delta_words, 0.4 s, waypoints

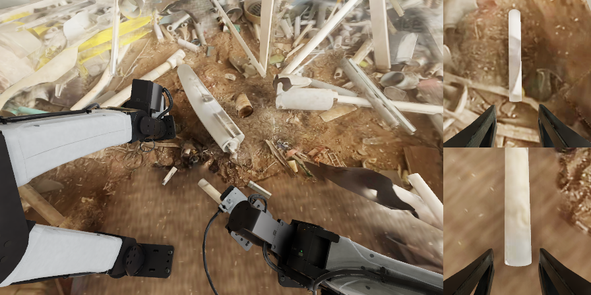R 29 528 64, -42 83 38, 67 0 74, 47. L -197 501 321, -7 87 49, 99 0 15, 44. Camera 544, -1 89 46, 100 1 0

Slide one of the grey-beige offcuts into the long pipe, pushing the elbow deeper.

R left 2 up 1 away 3 tipleft 1 open 1 L near 1 tipaway 0 close 1
